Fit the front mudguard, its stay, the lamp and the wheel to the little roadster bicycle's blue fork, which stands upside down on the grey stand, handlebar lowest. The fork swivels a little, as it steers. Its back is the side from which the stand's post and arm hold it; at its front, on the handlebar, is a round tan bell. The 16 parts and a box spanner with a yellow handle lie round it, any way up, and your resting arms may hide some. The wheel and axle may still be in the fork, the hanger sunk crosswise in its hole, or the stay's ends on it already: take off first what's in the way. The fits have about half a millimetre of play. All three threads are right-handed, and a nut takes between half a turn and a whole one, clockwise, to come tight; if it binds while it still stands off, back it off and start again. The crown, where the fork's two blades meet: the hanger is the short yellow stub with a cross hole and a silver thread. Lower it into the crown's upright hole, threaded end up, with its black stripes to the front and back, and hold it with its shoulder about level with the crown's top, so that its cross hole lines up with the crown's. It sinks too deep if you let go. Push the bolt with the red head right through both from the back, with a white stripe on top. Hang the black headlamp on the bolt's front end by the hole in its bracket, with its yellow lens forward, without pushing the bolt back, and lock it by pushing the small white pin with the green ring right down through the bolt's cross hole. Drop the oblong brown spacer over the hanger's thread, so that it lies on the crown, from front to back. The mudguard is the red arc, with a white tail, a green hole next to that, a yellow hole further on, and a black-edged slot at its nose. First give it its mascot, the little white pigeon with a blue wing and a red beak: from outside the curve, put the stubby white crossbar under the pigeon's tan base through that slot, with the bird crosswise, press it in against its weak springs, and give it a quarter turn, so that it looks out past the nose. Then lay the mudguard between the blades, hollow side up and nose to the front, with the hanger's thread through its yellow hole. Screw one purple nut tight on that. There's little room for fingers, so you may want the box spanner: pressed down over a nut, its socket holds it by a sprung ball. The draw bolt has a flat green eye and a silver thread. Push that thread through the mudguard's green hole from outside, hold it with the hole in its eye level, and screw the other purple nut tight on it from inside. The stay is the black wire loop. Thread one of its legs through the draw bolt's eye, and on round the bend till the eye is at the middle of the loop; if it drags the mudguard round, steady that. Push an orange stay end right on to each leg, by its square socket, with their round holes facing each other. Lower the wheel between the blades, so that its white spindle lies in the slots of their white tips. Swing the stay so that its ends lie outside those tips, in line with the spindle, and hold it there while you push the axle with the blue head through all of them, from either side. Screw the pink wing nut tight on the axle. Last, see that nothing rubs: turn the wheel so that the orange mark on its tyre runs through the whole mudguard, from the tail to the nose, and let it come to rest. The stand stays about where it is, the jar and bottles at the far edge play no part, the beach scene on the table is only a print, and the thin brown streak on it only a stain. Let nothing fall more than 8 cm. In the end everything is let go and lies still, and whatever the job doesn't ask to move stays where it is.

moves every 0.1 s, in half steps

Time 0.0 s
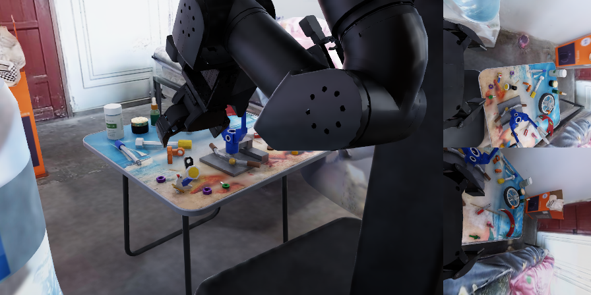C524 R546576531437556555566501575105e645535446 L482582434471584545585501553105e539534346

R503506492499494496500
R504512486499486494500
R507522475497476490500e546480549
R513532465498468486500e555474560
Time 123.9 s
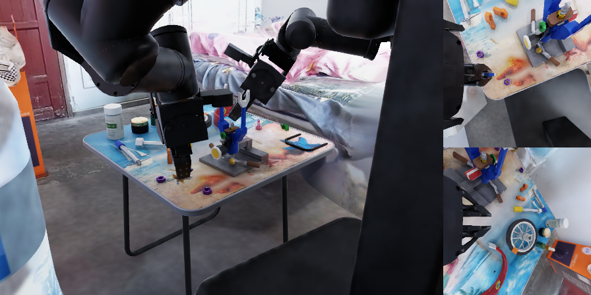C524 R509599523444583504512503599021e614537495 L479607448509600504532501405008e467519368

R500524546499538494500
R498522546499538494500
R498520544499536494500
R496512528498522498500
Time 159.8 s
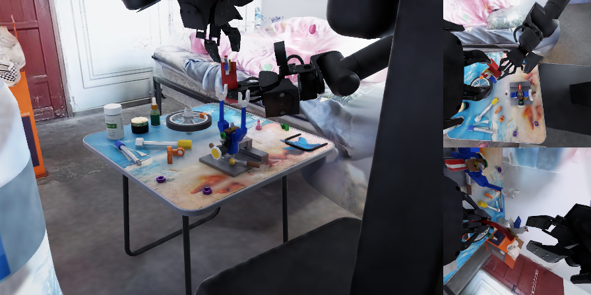C524 R505577516402515511504460592007e632527504 L505553510525595518428531438055e465502423

R494496511508506497494 L492508503491468481500
R494494511510506497494 L492508503491466481500
R492496511511506495494 L493508505492468481500
R492494511509506495494 L496506503492468481500
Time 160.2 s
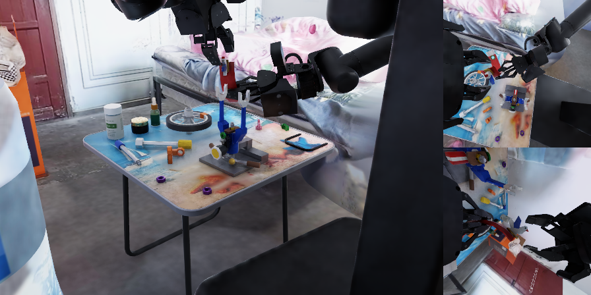C524 R505578518403518516507455589007e633526504 L503554512533592520449535422055e465505419

R492494511508506497494 L496506503491468481500
R492494511508506497494 L494504503491468479500
R492496511508508497494 L493504505493468479500
R493492509510506497494 L493506505492468481500
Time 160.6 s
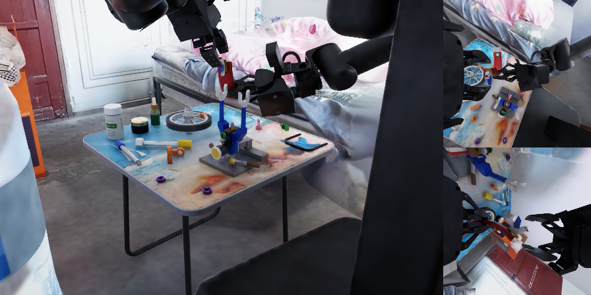C524 R504578520404520522509450586007e633526505 L501555513540589522471536411055e465508416

R493494509510506497494 L496506503491468481500
R493494509508506497494 L496506503491468481500
R491496509508506497494 L493504505492468481500
R491494507508506497494 L495504505492470481500
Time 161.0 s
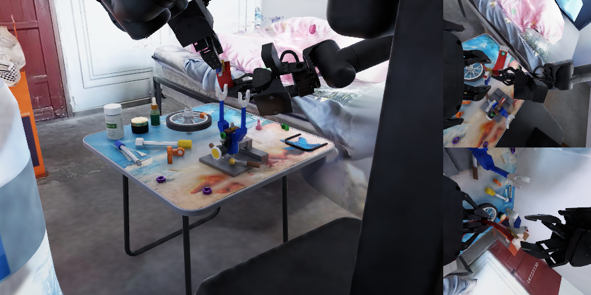C524 R503577522406521529512443581007e632526505 L499556514547584528500532405055e466512413

R491494507508506497494 L493506505492468481500
R491494507508506497494 L493506505491468479500
R491496507508506497494 L496506503491468479500
R491496507508506497494 L493504505492468481500
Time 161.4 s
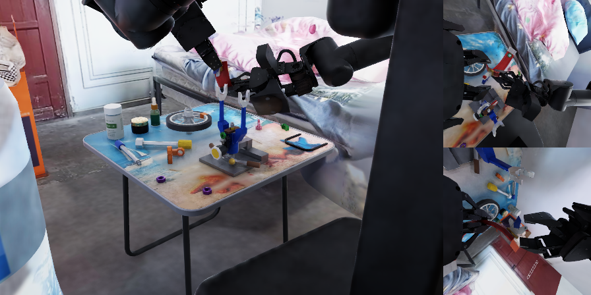C524 R502577524408522534514439578007e631527504 L498557516551580533523525406055e467515411

R491496507509506495494 L496504503492470481500
R491494507509506495494 L495504505492468481500
R491494507508506497494 L495504505492470481500
R491494507508506499494 L497502504492472481500
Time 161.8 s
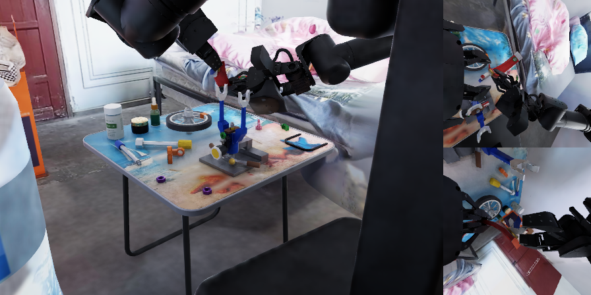C524 R502577526411523540516434573007e630528504 L496558517552575541546515412055e469519409

R494496503506504499494 L497502504494480487500
R494496503504502499494 L500502502495484489500
R494496503506504499494 L499502504496482487500
R493496505506504499494e493510491 L497504504496480487500
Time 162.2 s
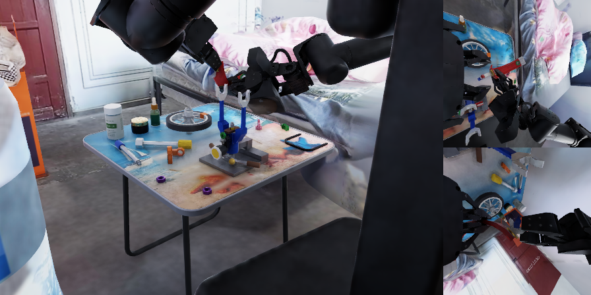C524 R501577528413522544517430569007e628528504 L495559518552572546561506421055e472521408

R492496503504502497494 L497502504496480487500
R495498505504504497494 L498502502494480487500
R495496505506504499494 L498502502494480487500
R494496503 L500500502497486492500e516516498
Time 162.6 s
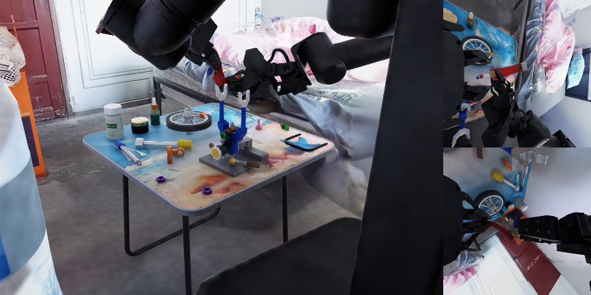C524 R500577529414522547518428567007e627530503 L494560519551570550571498430055e474524408

R496498503504502499494 L500502502497486492500e516516498
R495498505506504497494 L498502502496482487500
R494496503506504499494 L496502501496480487500
R492496501 L498502502497488492500
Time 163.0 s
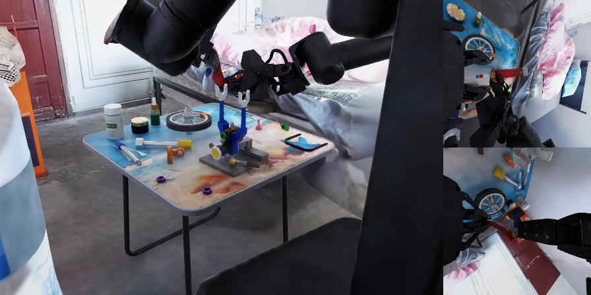C524 R500577530416522550518425564007e626530502 L493560519550568554578492438055e477526408

R494498503504502499494 L500502502497488490500
R495498505504504497494 L497502504495482489500
R496496501 L498504500495488491500
R494494499
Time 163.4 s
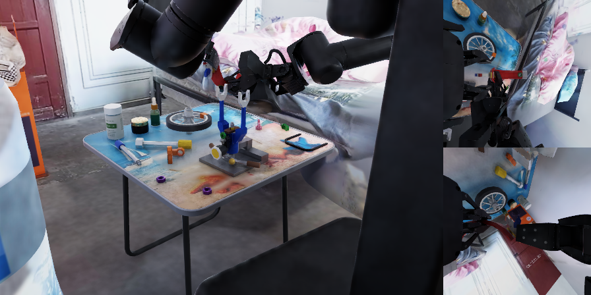C524 R500577530417522552518424562007e625531502 L492560520549566557583486446055e479528409

R496496499
R496496499
R496496499
R496496499
R496496499
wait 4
L503506504
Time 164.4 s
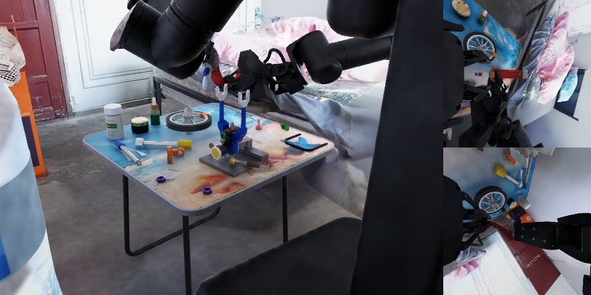C524 R499577530417522552518424562007e625531502 L492561520549566557583485446055e479528409

L507510509
L511512512
L511512510
L509510507
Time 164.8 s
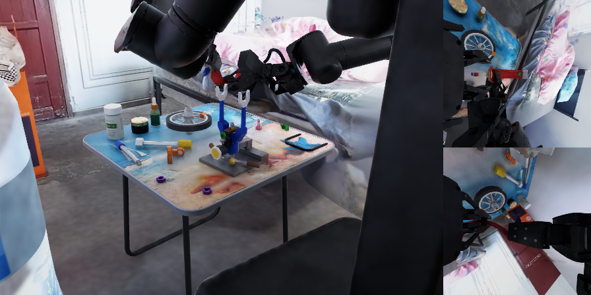C524 R499577530417522552518424562007e625531502 L494563522549566557583485446055e480528410

L507510507500502502500
L507510507e493492505
L507506507e491492505
L503504506
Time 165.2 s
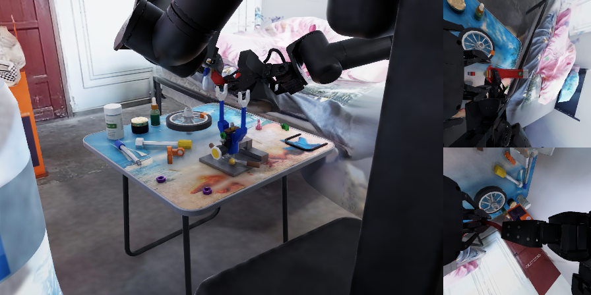C524 R499577530417522552518424562007e625531502 L495564523550566556582485445055e480528411

L503504506
L505504507
L505504507
L503504506
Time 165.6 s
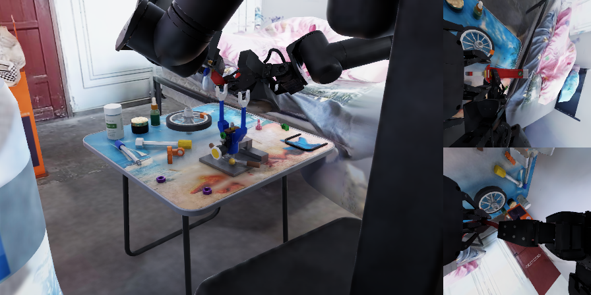C524 R499577530417522552518424562007e625531502 L496565524550566556582485445055e480528411

L503504506
L503504508
L503502506e490490503
L501502506e488490502
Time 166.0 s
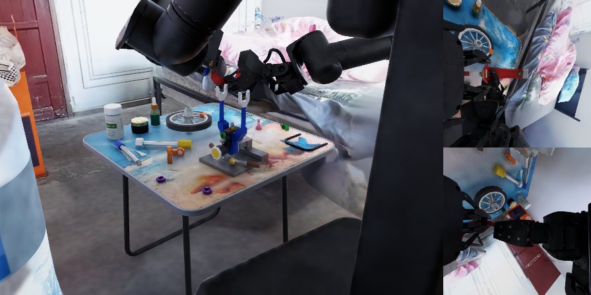C524 R499577530417522552518424562007e625531502 L497566525550566556582485445055e480527412

L501504504
L503504506
L505504507
L503502504
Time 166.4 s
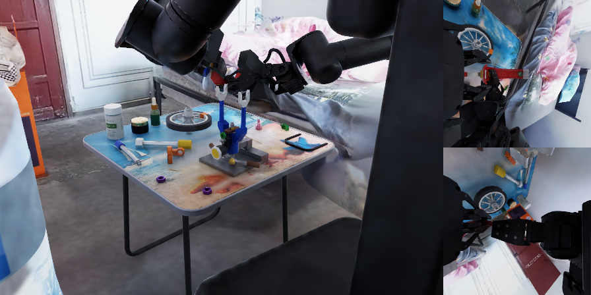C524 R499577530417522552518424562007e625531502 L498567525550566556582485445055e480527412

hold
L500498502500500502460
L500498502500500502460
L499498504502500500460
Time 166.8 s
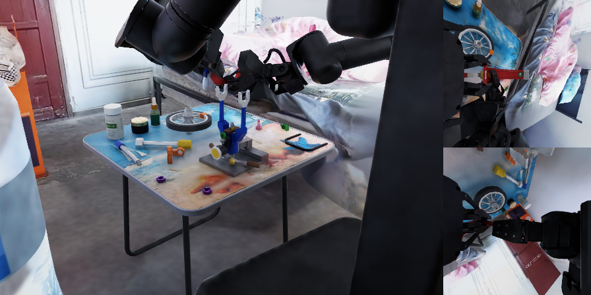C524 R499577530417522552518424562007e625531502 L497568525549567556583485446041e480527413

L504496503502502500460
L504496503502502500460
L504496501500502500460
L504496501
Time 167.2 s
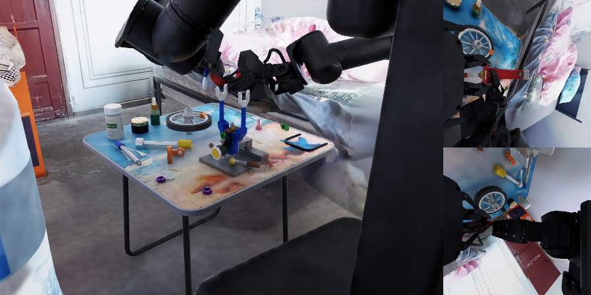C524 R499577530417522552518424562007e625531502 L497568525549566556583485446041e480527413

L504496503
L504498503
L504498503
L504498503
L504496503
L504496503
L504498501
L504498501
L504498501
L504498501
L504498501
L504498501
L504498501
L504498501
R500502500500500500514 L504498501
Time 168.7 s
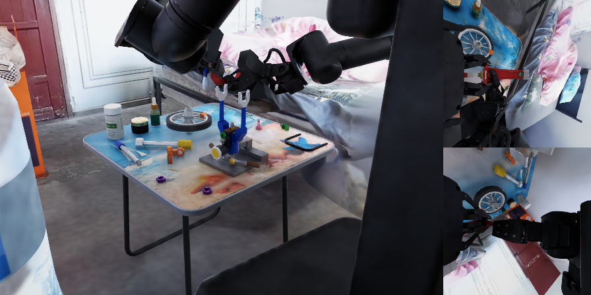C524 R499576530417522552518424562007e625531502 L497567525549567556582485445041e480527413

R500502500500500500512
R500502500500500500510
hold
L496502499
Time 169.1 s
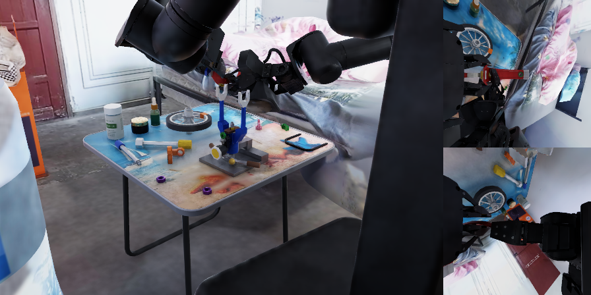C524 R499576530417522552518424562017e625530502 L498567525550566556582485445041e480527413

L496502499
L496502499
L496500499
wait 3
R511498493
R522494489
R528494486
R528494486
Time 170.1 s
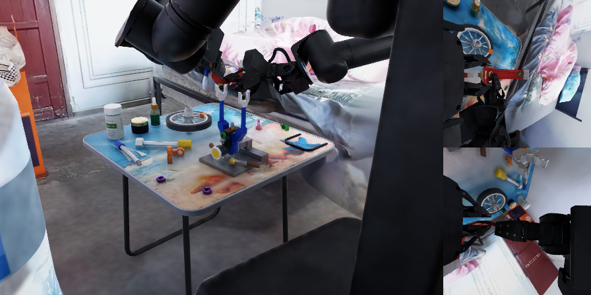C524 R503576528417522551518424562017e628530502 L498567525550566556582485445041e480527413

R526494485
R528494490
R529492494
R531490496 Le488492496
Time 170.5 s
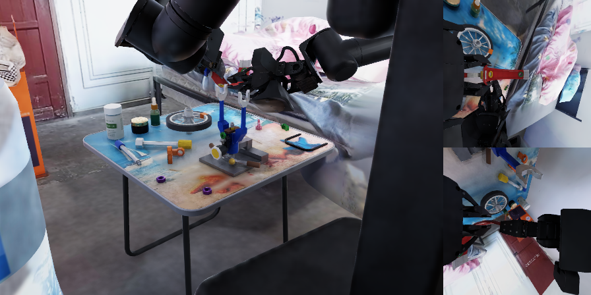C524 R507574526417522551518424562017e633528502 L498567525550566556582485445041e480527413

R531488496 Le488492496
R531490496
R531490496
R531490494
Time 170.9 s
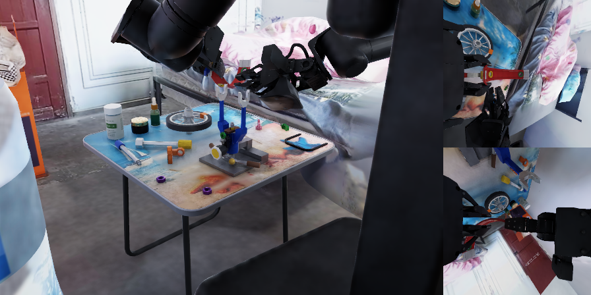C524 R514572525417522551518424562017e638525502 L497567525550566556582485445041e478526412

R521492497
R521494497 L501498496502500498490
R527490498 L501496492504500499490
R531490496 L502496488504500499490
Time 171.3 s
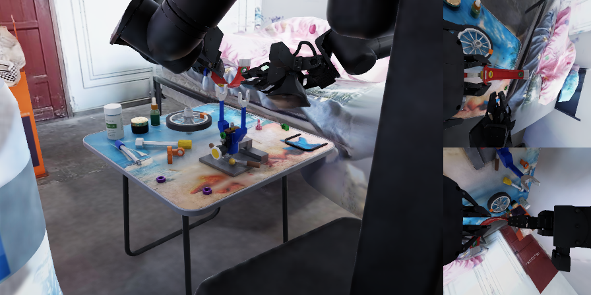C524 R518570524417522552518423562017e642522503 L497567524550565557582486445041e478526411

R529488496 L504494488504502497490e489500478
R529488496 L502492488506502497490e487498478
R529488496 L500494486
R529490494 L506494487504502499490
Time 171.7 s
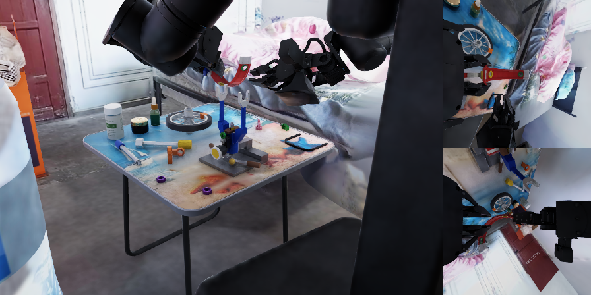C524 R524568523417522552518423562017e647519503 L498565522551563559581486443041e476526407

R523492495 L505496491
R512496498 L502492484507500495490
R504498501 L503486476509502493490
L502488472509502495490
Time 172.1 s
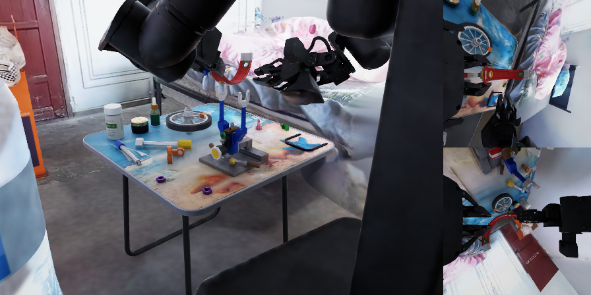C524 R526568522417522552518424562017e649517504 L498564519554559561580487442041e476528402

L504486472511504495490
L506486473511504493490
L504488472509502493490
L503488476509502495490
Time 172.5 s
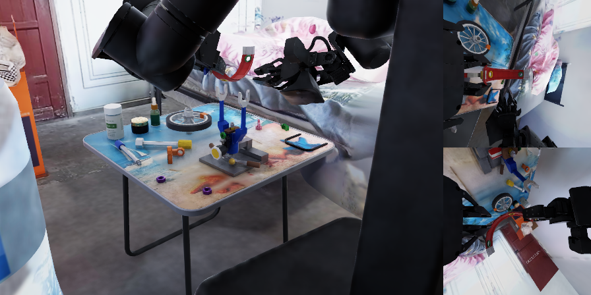C524 R526568522417522552518424562017e649517504 L498561513557552564579488440041e476529394

L503490476509502495490
L504490472509502495490
L504490470509502493490
L504490470511502493490
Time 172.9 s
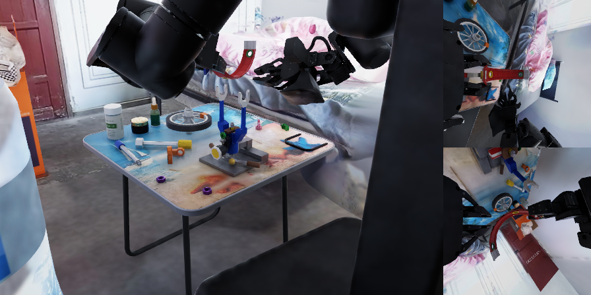C524 R526568522417522552518424562017e649517504 L499559508560546566577489438041e476530387

L504490470511502495490
L504492470511504495490
L503492478507504495490
L501498478507502495490
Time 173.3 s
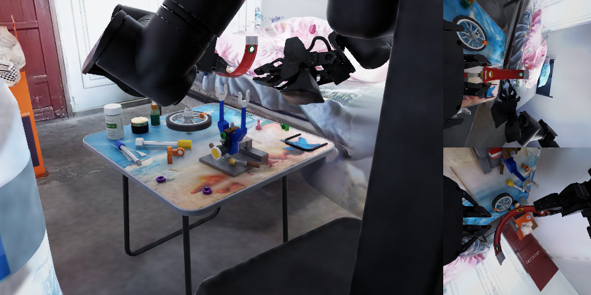C524 R526568522417522552518424562017e649517504 L499558504562540567576490436041e477531382

L503496474509502495490
L504500468509502493490
L504498468511502493490
L502498468511502493490
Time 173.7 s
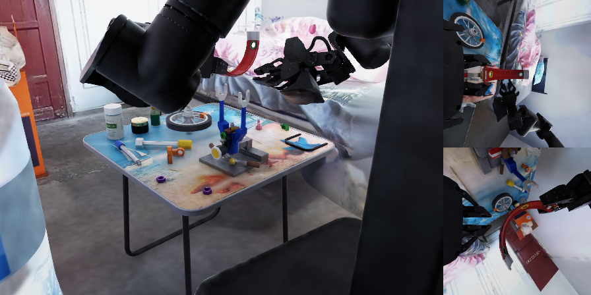C524 R526568522417522552518424562017e649517504 L500557498565532569574493434041e479531375

L502500468509502493490
L500502470509502495490
L500506470509502495490
L500508468511502493490
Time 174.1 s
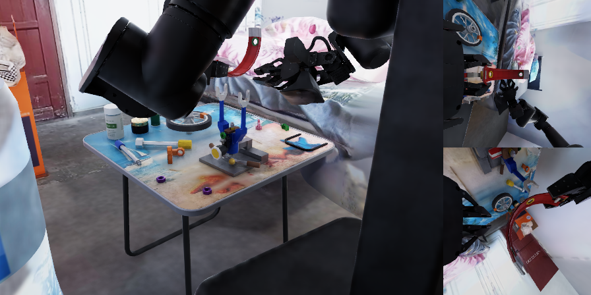C524 R526568522417522552518424562017e649517504 L500556492567524570573495432041e481532369

L502508468511502493490
L500510468509502493490
L500508470509502493490
L499506480
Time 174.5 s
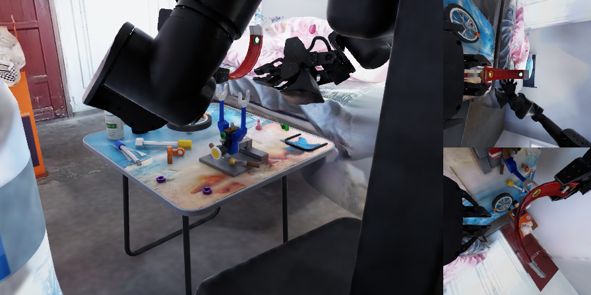C524 R526568522417522552518424562017e649517504 L501557487569516570572497430041e483532365

L500510482504502497490
L501512478506502497490
L501522474507502495490
L501520474507502495490
